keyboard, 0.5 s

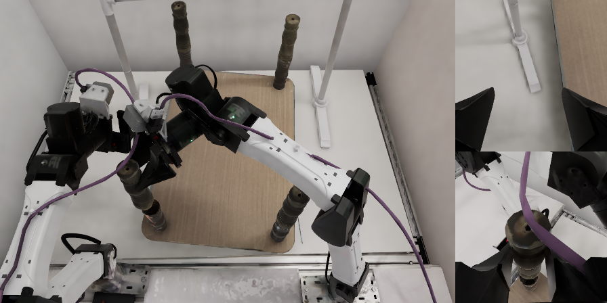R -168 576 272, -79 16 -60, -60 3 80, 35. L -273 703 461, 17 51 84, 98 -1 -19, 80. Camera 961, 1 87 50, 100 -1 0

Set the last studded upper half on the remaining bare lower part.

R> d6 f14 w1 k1 x7 L> a46 s6 q9
